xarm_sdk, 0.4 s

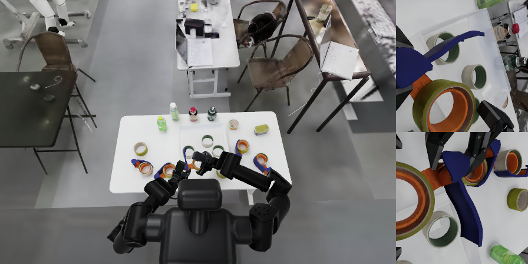R 421 18 150, 29 55 -78, 95 -27 16, 107. L 389 101 137, 73 -27 -63, -39 -92 -6, 43. Camera -100 -17 1474, 49 3 -87, 3 -100 -2
right.set_servo_cartesian([421.0, 18.4, 149.7, 168.2, -36.9, 81.0])
right.set_gripper_position(850)
left.set_servo_cartesian([388.8, 101.1, 136.6, -174.5, -51.0, -27.2])
left.set_gripper_position(342)

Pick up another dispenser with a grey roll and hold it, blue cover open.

right.set_servo_cartesian([413.5, -6.3, 193.1, 168.0, -37.2, 81.2])
right.set_gripper_position(847)
left.set_servo_cartesian([402.8, 114.0, 150.5, -163.8, -50.9, -37.2])
left.set_gripper_position(0)
